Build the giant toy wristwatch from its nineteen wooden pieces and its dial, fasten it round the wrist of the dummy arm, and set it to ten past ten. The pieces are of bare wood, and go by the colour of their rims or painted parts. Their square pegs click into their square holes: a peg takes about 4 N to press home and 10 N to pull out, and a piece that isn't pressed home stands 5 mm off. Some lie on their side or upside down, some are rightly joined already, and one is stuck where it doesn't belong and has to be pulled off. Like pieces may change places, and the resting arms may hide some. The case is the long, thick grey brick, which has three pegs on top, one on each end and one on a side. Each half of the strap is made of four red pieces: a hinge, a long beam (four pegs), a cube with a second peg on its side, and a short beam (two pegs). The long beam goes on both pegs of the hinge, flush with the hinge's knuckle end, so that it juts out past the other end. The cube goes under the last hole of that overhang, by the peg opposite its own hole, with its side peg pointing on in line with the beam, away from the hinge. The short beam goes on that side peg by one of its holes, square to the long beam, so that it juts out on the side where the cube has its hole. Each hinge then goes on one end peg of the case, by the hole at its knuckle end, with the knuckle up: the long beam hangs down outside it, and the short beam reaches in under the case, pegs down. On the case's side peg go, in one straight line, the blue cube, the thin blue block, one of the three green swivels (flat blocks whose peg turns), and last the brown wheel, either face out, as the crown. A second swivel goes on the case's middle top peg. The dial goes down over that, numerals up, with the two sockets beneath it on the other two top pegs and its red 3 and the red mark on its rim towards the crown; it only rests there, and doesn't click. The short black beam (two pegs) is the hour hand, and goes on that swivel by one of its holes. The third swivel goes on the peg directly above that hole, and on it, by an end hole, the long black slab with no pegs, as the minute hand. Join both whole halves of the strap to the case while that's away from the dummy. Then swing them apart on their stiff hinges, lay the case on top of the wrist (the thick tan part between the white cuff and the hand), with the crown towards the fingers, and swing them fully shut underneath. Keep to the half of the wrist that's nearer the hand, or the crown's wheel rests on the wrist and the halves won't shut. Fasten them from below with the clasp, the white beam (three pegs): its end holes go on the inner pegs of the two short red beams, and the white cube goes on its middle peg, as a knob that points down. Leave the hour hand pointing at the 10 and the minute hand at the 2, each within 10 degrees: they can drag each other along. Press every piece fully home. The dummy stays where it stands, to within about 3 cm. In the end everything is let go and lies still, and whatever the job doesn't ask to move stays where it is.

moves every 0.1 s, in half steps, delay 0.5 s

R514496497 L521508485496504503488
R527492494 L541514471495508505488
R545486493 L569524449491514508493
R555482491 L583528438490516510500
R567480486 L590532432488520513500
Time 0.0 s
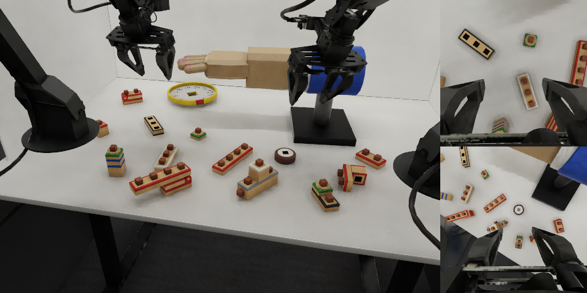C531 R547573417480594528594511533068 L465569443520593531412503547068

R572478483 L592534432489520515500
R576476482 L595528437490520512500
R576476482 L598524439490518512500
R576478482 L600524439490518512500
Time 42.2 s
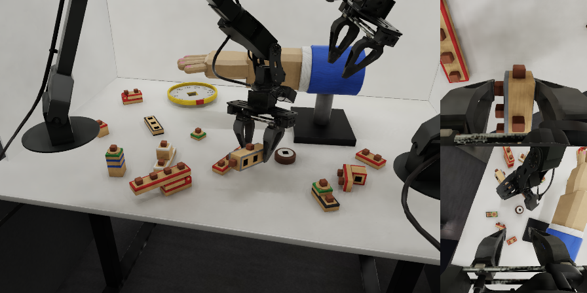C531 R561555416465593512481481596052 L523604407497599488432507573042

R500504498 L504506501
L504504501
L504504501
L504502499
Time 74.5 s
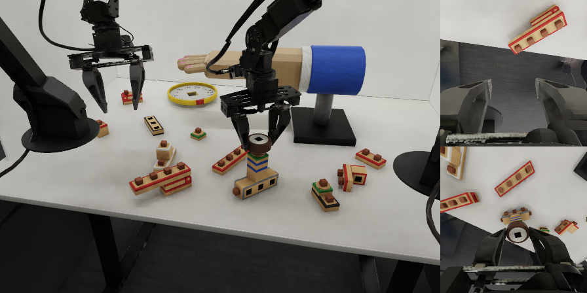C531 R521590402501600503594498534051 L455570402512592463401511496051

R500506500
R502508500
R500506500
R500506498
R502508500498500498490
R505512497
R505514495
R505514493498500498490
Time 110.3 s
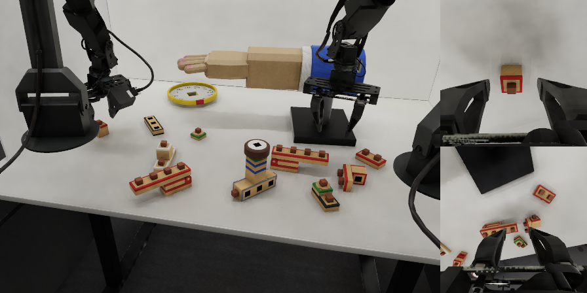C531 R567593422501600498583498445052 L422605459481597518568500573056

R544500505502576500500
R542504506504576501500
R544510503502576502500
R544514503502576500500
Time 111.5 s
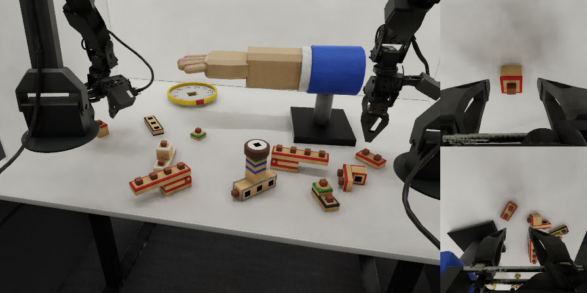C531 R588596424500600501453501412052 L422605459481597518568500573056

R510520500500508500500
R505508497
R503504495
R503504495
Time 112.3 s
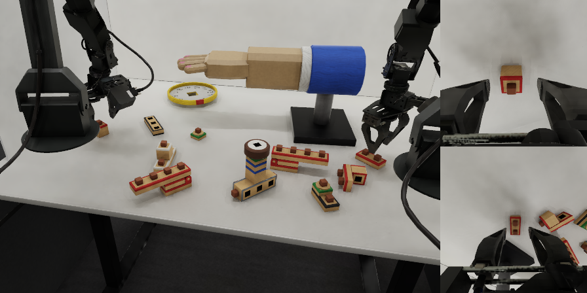C531 R595605424500600501420501440052 L422605459481597518568500573056

hold
R503520504 L497518505500498498500
R505534505498500500500 L492532510
R507540507 L491536514
R506524509 L489520515
R504518511 L489516515
R504516511 L490516512
R505516513 L490516512
R505514513 L490512512
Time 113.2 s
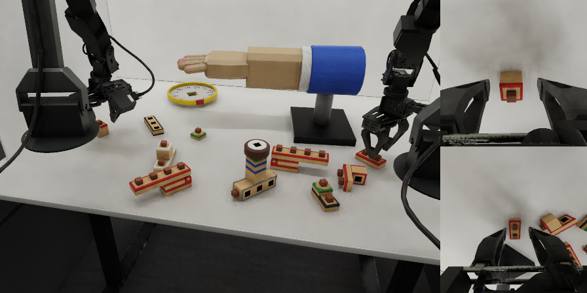C531 R595610423499600499420499440052 L422610459482597516568500573056

R503512514 L490510512
R503506514 L490508510
R502508512 L490508512
R503508514 L490508510
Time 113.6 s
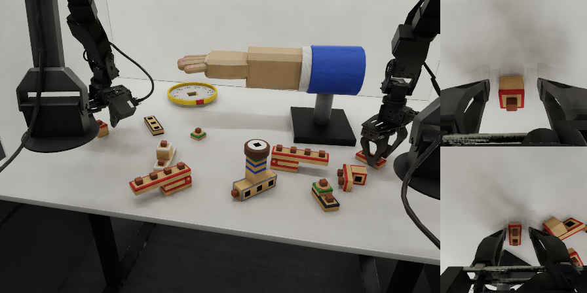C531 R595614423499600499420499440052 L422613459482597516568500573056

R502506512 L490506510
R502500512 L492502510
R502496512 L493498507
R502496512 L493496507
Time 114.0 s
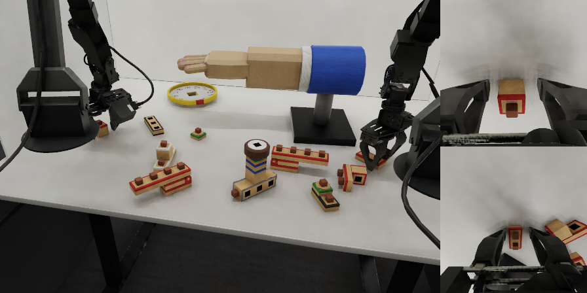C531 R595617423499600499420499440052 L421615460482597516568500573056

R502496512 L493496507
R502496512 L493496507
R502496510 L495496507
R502498508500500500460 L496498503500498500460
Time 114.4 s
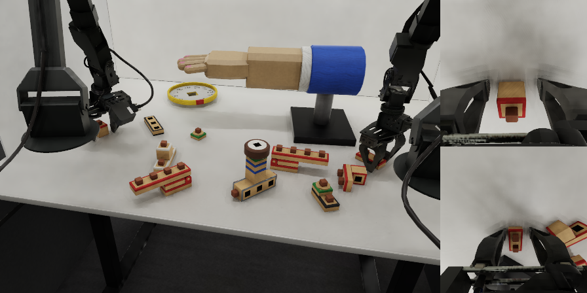C531 R595618423499600499420499440052 L421617460482597516568500573056

R501498504500500498460 L498498502500498500460
R500500502500502500461 L500498500500498500460
R498500500500500500470 L500498502500500500470
R498500500500500500470 L500500500500500500470
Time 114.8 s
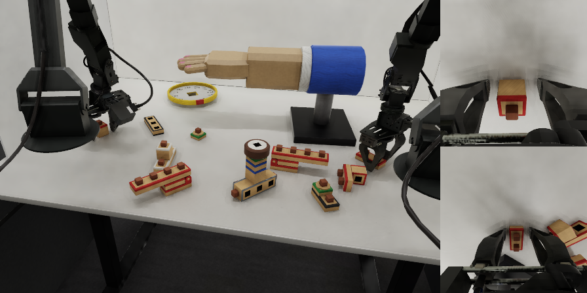C531 R596617424500600500420499440052 L420616461482597517568500573056

R498500498500500500470 L500498502500500500470
hold
hold
hold
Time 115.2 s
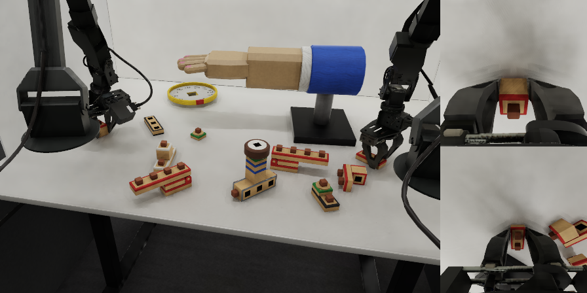C531 R596617425500600500420500440031 L420616461482597517567500574031

hold
hold
R495474497498498500490 L505474497500494500490
R491448498498492500490 L511448494499486496490
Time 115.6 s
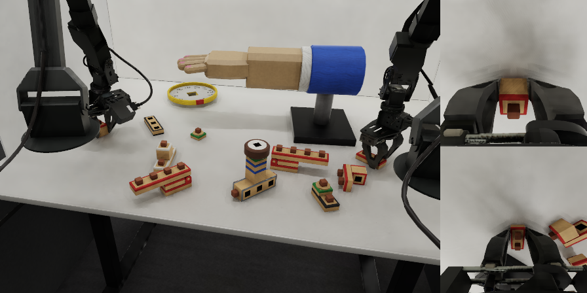C531 R596617425500600500420500440031 L420616461482597517567500574031

R471432500502468502490 L526438487496462491490
R447430501505444503490 L541446479491442486490
R431440500505430505490 L552460475489432484490
R427450495506426507490 L556468472487430484490
R430456496506426507490 L556472472485428485490
R430458496506428507490 L554472473485428485490
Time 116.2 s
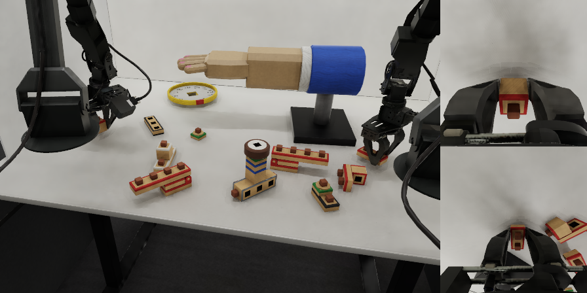C531 R594610425499600500427499432031 L421609459483598511555500584031

R429458494507428507490 L554472475483428487490
R429458494507428507490 L554472475483430487490
R431460494507428507490 L556472474482430490490
R432458496509428506490 L556472474480430490490
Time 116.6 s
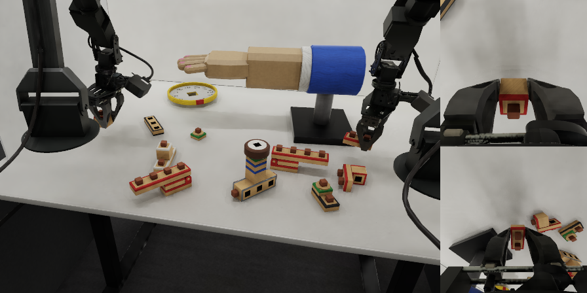C531 R583602425496600502459500409031 L429605454489599498519504598031

R431456500512426508490 L556472474476432491490
R431456504514426507490 L558472474476432491490
R432454506514428507490 L556472474474432493490
R430452508516428509490 L558472474472432493490
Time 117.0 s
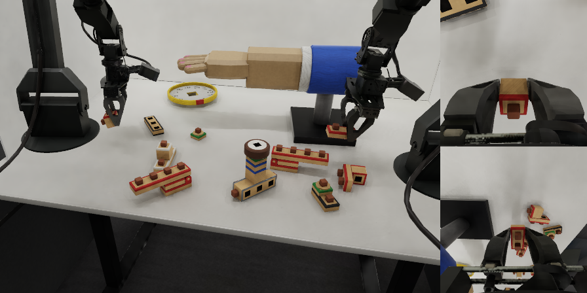C531 R572595423491600502503502400031 L438601449500599484474516595031

R430452508516428509490 L556470474470434494490
R430452508517428511490 L556470474468434494490
R430452508518428510490 L558470474466434495490
R430450508518428510490 L556470474466436495490
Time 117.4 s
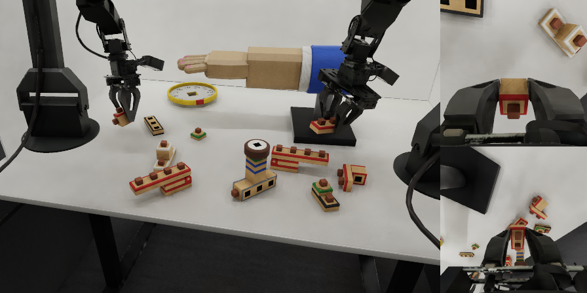C531 R561589422485599502547508412031 L447596443514595471437531571031

R430450506520430510490 L555470470462438496490
R430450506521430512490 L554472466460438494490
R430450506521430514490 L554472464456438495490
R432450506521430514490 L554472464454438493490
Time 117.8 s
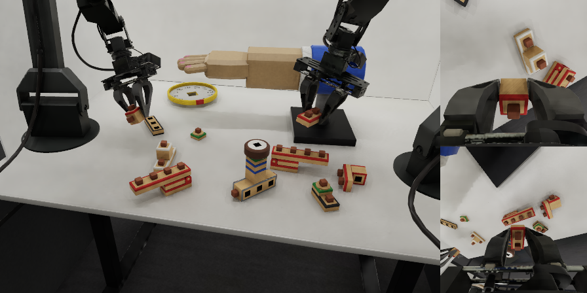C531 R550583421479598501579518442031 L456592439530588462416543532031

R430450506523430514490 L554472466452440494490
R430450506524430516490 L554470466452440494490
R430452506524430516490 L554470464450442494490
R429452504524430516490 L554470466447444492490
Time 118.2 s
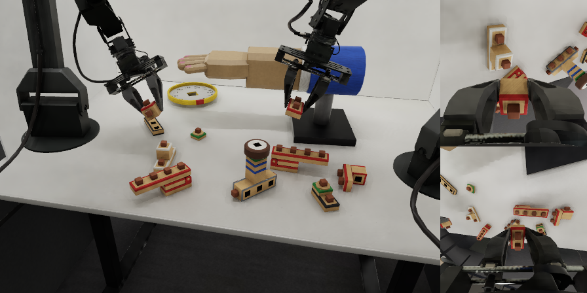C531 R539577421472596500595527483031 L466587434548577458413547487031

R429456502524430516490 L554470464445446491490
R429456502522430518490 L554470466443450489490
R429456502524432518490 L556470464440452488490
R429454502524432519490 L557470462440452488490
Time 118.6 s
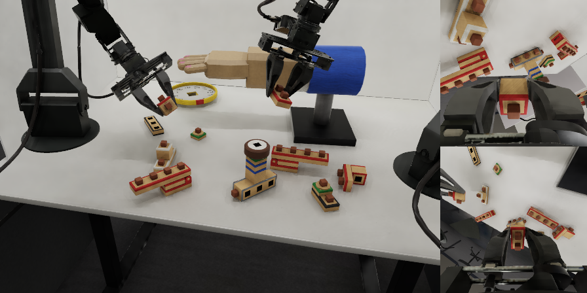C531 R529570421465594498590534528031 L475583429565563459427538444031

R427458501524432519490 L561468461438454486490
R427458501524432519490 L563464460436456485490
R428476498522442518490 L561456467444464485490
R428490496520452516490 L558450474452470487490
